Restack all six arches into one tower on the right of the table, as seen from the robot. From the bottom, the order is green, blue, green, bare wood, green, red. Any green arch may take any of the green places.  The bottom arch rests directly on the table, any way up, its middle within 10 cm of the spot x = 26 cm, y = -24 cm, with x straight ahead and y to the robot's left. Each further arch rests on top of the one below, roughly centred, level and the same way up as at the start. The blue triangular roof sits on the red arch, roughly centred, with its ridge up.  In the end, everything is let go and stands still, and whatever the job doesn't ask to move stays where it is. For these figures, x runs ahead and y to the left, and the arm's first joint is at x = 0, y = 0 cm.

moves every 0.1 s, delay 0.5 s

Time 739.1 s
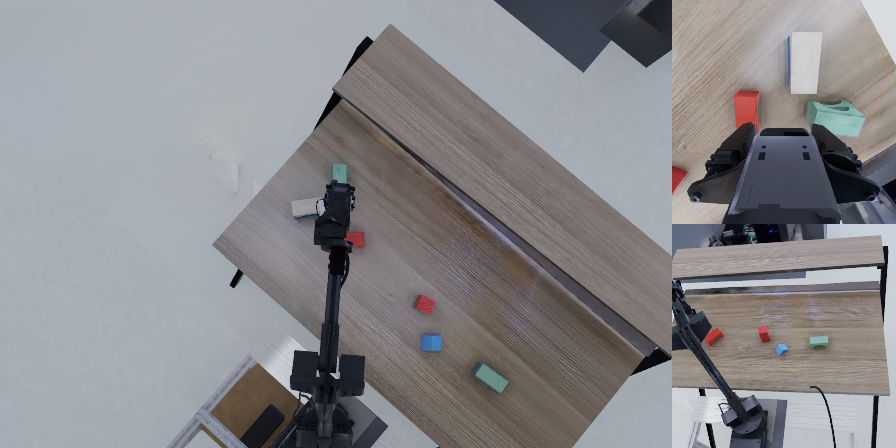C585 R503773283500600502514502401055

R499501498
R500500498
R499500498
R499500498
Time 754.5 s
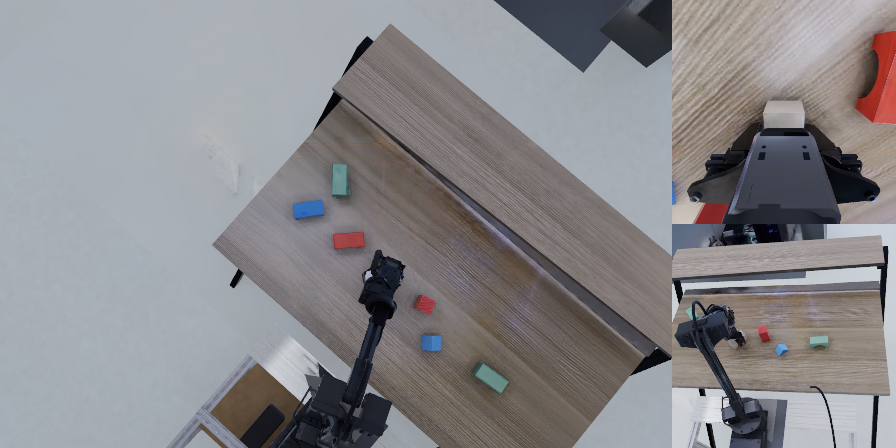C585 R524795253500600499515499401041

R505465508505500498515
R498459510504500498508
R489458508
R475476516496500502500
R464490526493501503500
R455493533494499502500
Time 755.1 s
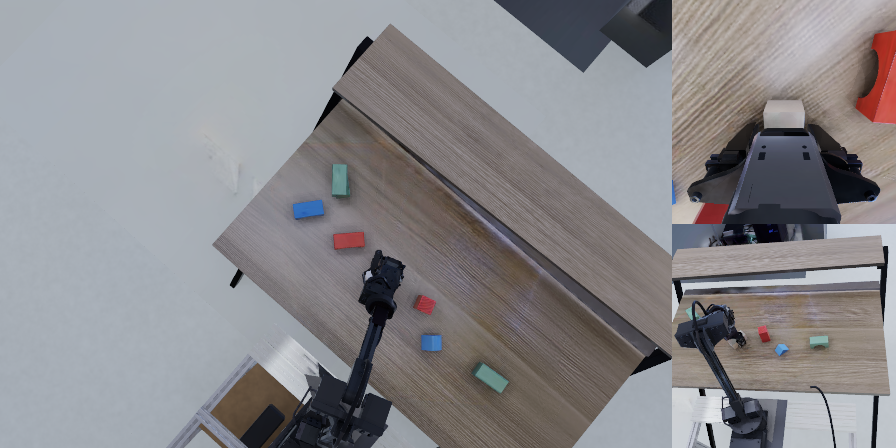C585 R525792255502600503515503401055

R453495534494498501500
R459497528496497501500
R465501522497497501500
R477510509496498501500
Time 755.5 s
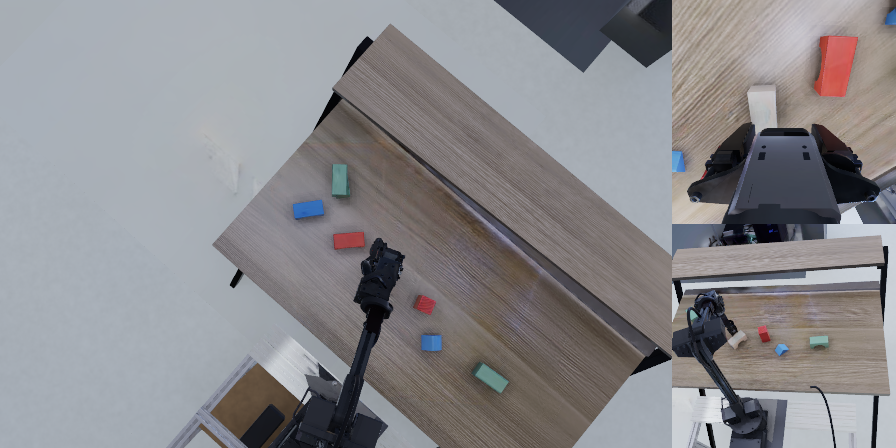C585 R520779262502600505512505401055

R485517501496498500500
R495508498497500500500
R501498498499502500500
R502497499
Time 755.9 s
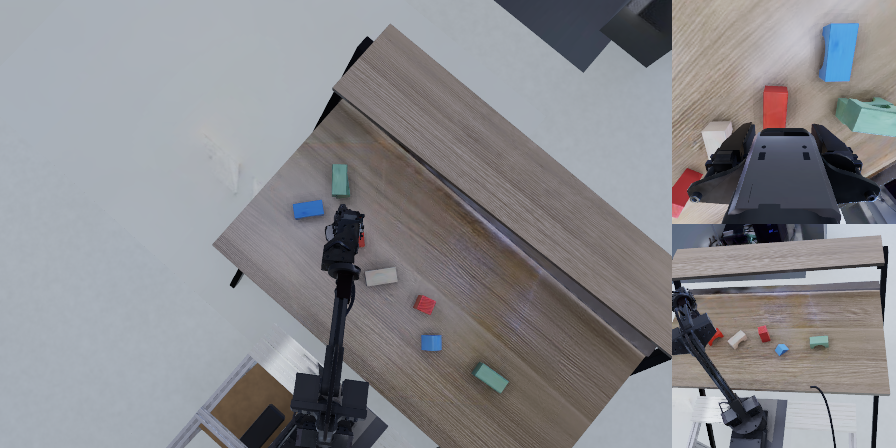C585 R504777275501600504515504401055

R501499498
R501500498
hold
hold
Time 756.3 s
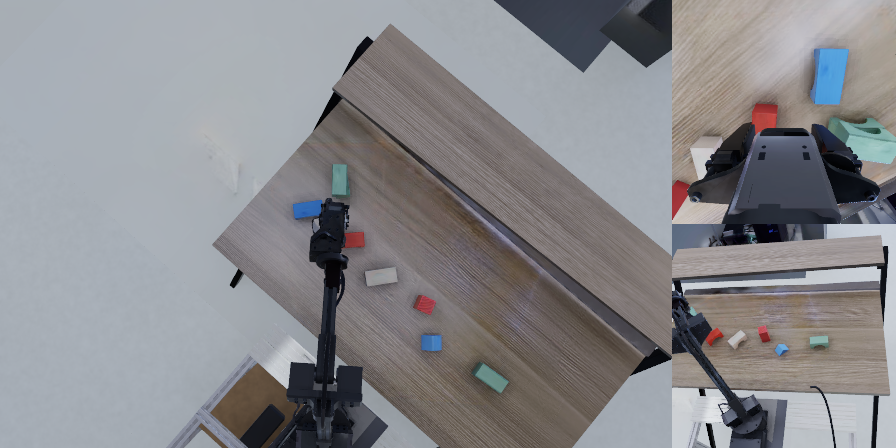C585 R501780276501600502517501401055

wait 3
R497496503
R494492506498500500500
R482499516
R471509525497501500500
R468528524497500501500
R471539520498498501500
